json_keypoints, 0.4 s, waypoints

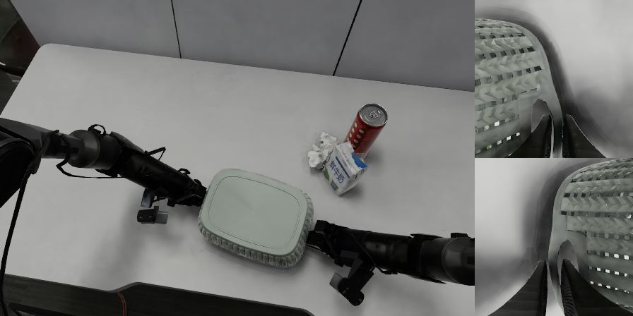R 252 -142 27, 20 69 -69, 12 69 72, 9. L 296 72 17, 0 -71 -71, 25 69 -68, 8. Camera 34 -39 710, 48 9 -87, 18 -98 0
{"right": {"points": [228.3, -224.8, 109.9, 250.8, -151.8, 16.3, 254.2, -132.0, 37.0]}, "left": {"points": [295.3, 156.9, 101.9, 299.3, 81.7, 7.4, 292.3, 62.7, 26.3]}}

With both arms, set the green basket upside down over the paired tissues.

{"right": {"points": [218.9, -222.4, 101.5, 235.2, -148.4, 7.6, 238.2, -131.3, 24.9]}, "left": {"points": [297.1, 154.2, 101.6, 300.5, 78.0, 8.1, 293.6, 61.5, 24.5]}}
